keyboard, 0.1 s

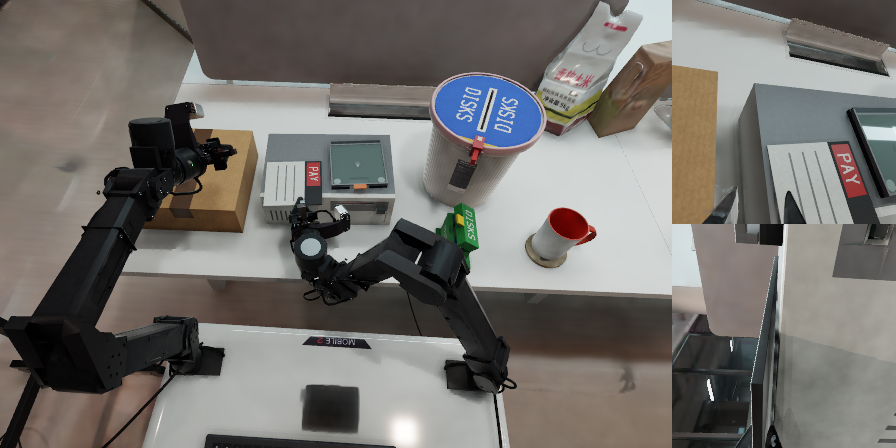R -72 739 533, -16 3 99, 0 100 -3, 3. L -228 599 564, 36 50 79, 91 -36 -19, 23. Camera 864, 1 84 54, 100 -1 0

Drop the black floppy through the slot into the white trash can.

R> d7 r15 w1 e1 l2 x3
